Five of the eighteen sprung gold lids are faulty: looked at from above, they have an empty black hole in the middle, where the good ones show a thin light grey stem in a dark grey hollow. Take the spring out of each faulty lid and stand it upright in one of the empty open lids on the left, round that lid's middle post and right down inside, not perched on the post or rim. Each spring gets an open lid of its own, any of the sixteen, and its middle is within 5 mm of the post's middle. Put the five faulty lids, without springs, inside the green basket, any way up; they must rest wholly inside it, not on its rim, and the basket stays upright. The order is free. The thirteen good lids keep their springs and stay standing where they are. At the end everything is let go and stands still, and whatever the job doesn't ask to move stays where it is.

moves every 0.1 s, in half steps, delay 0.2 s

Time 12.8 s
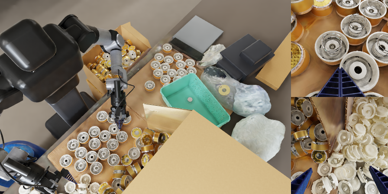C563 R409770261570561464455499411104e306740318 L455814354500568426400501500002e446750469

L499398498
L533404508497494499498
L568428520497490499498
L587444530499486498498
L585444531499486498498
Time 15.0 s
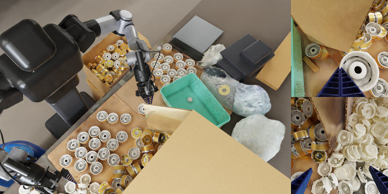C563 R409770261570561464455499411104e306740318 L508772371526567430406501466002e464724479

L667520541497444499498e516528455
L668522554498442501498e518528448
L659530564498440501498e520526443
L641534567497440503498e519522439
L616540566500444504498e518518437
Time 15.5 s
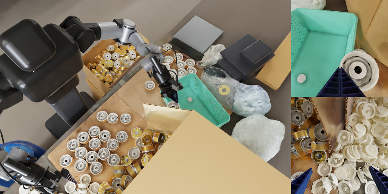C563 R409770261570561464455499411104e306740318 L550777383559565451435502424002e468731467

L596538563501448502498e517514440
L571536554501456502498e515510445
L550534545501466504498e511506452
L534524532501474504498e509502462
L518514519501484502498e506500478
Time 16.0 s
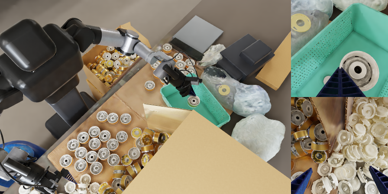C563 R409770261570561464455499411104e306740318 L573787399572566480473501404002e472734454

L507504506e502500493
hold
hold
hold
hold
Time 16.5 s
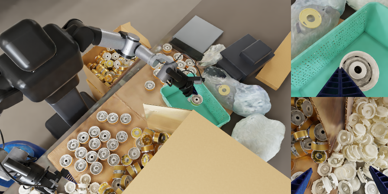C563 R409770261570561464455499411104e306740318 L575788401573567485479501402002e473735449

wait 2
L500530500
L500560500
L494550502
L497546503
L503558501
L494550502
L497546503
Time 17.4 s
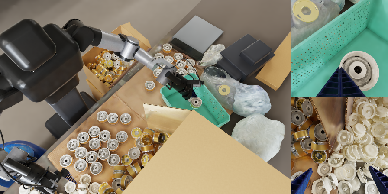C563 R409770261570561464455499411104e306740318 L576801401573567485479500402002e471738446

L502558499
L496550501
L498522505
L503508501
L500510500500500500516
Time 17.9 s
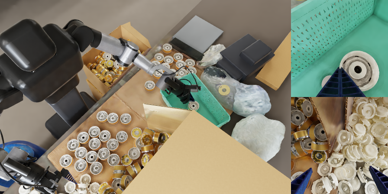C563 R409770261570561464455499411104e306740318 L575811401573567485480500402002e470740440

L500504500500500500516
L500500500500500500511
hold
hold
hold
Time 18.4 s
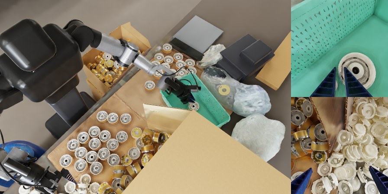C563 R409770261570561464455499411104e306740318 L576812401573567485480500402016e471739440

hold
L498478501
L498458501
L503430497499502498534
L501420497500500500534
L466422490500516500521
L425436480499534503505
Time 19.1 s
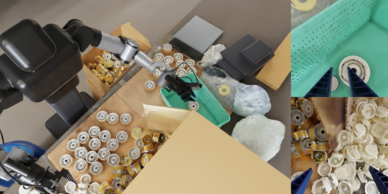C563 R409770261570561464455499411104e306740318 L575800402572568486480501402046e470738448

L407448483501540504500
L409442482501538504500
L411440482501538504500
L412442483503538503500
L410444484503538503500
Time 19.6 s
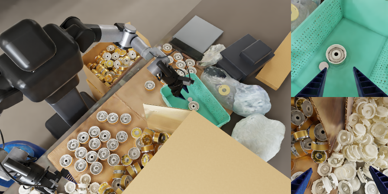C563 R409770261570561464455499411104e306740318 L554785396561570464449500414050e467730468

L410442484503538503500
L412442483503538501500
L412442483503538501500
L410444484503538503500
L412442483505538502500
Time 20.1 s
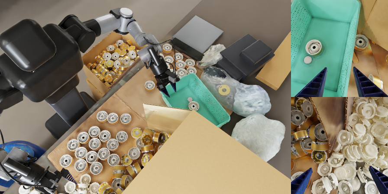C563 R409770261570561464455499411104e306740318 L530770392543573447423500437050e465717482

L412442485504538500500
L412442485503538501500
L412444485504536500500
L414442484504536500500
L449464490502522499500
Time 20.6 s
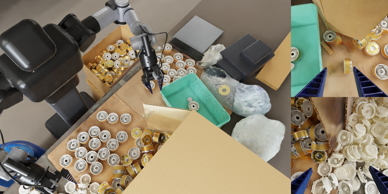C563 R409770261570561464455499411104e306740318 L506756388522576439406500467050e463706488

L488488498
hold
hold
hold
L500506500e501504497
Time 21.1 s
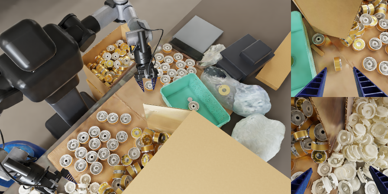C563 R409770261570561464455499411104e306740318 L500751386516577438403501476050e463706488

L500526500501500502500e500522496
L492552497502502506500e499546492
L483576490503504507500e498566484
L467594476504508509500e496582474
L443610460504514511500e496594458
L419614437504522511500e494602442
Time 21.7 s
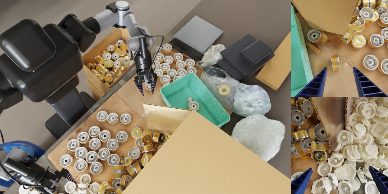C563 R409770261570561464455499411104e306740318 L497766385511579439402498479050e462718483

L392610418504530509500e494600425
L371598403503538507500e491594413
L353584395503544503500e491584400
L348564394502546499500e488572395
L346546404500548496500e485556398
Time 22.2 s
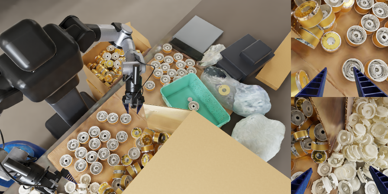C563 R409770261570561464455499411104e306740318 L469794364490581442401493507050e460741465

L360530418499544492500e485542407
L379516434498540490500e484530420
L409508454497530493500e486520439
L445504475498518494500e493510466
L479504491501508497500e499502486
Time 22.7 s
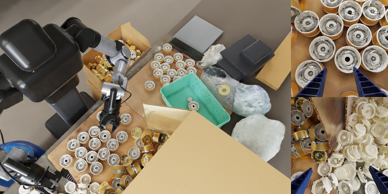C563 R409770261570561464455499411104e306740318 L436801344475582448410500543050e456752445

L497500497
hold
hold
hold
L497520499
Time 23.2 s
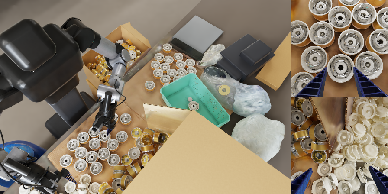C563 R409770261570561464455499411104e306740318 L433801343474582449411500546050e455753441

L496542500
L495552504
L497546503
L499532503
L499520503
L498510501500500500460
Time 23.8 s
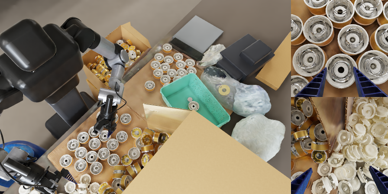C563 R409770261570561464455499411104e306740318 L433811343474582449411500546050e453755442

L498504501500500500460
L498502501500500500463
L498502501500500500463
L498502501500500500463
L498496501
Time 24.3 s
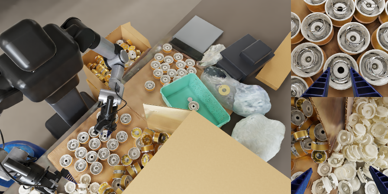C563 R409770261570561464455499411104e306740318 L433812343474582449411500546037e453755442

L498490501
L500474500
L502464499
L501448497
L502438499
L530434527497496499490
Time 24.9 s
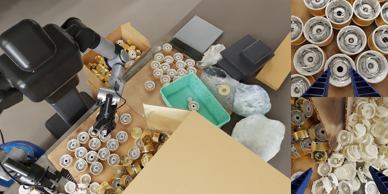C563 R409770261570561464455499411104e306740318 L432805343474582450411500546037e455753443

L558436554497490499490
L570440569499488498490
L568436568500490500490
L568438570500490500490
L570438569499488498490
